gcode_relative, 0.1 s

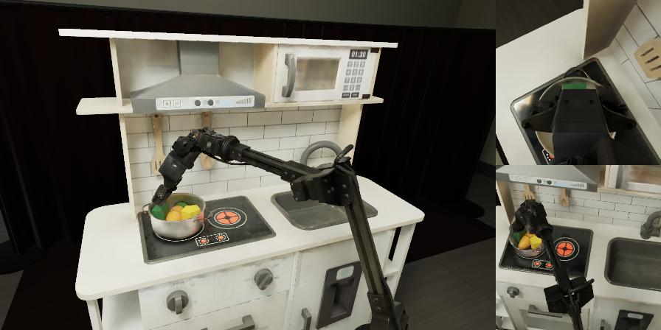R 398 259 81, 29 46 -84, 86 -51 2, 43. Camera -206 335 403, 84 -38 -39, -39 -92 4

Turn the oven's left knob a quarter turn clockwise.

G91 G1 X-6.7 Y-0.2 Z3.0 A-2.8 B-1.9 C1.5 S43.0
